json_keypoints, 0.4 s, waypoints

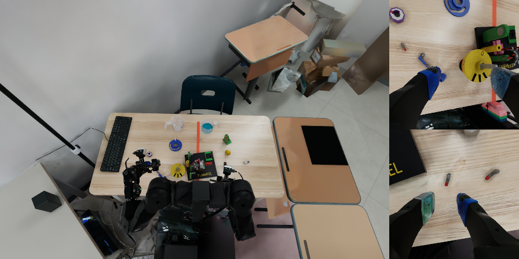R 180 -157 65, 49 -9 -87, -18 -98 0, 24. L 221 242 211, 57 -34 -75, -1 -91 41, 55. Camera -172 31 1268, 50 0 -87, 3 -100 2
{"right": {"points": [121.6, -146.6, 169.4, 183.8, -135.2, 65.0, 176.1, -178.5, 64.9]}, "left": {"points": [152.6, 283.5, 300.7, 220.8, 208.0, 226.6, 221.5, 276.9, 195.6]}}

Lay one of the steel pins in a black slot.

{"right": {"points": [144.0, -149.6, 124.7, 206.1, -140.3, 20.1, 197.7, -183.1, 20.4]}, "left": {"points": [152.6, 283.5, 300.7, 220.8, 207.9, 226.7, 221.5, 276.9, 195.6]}}
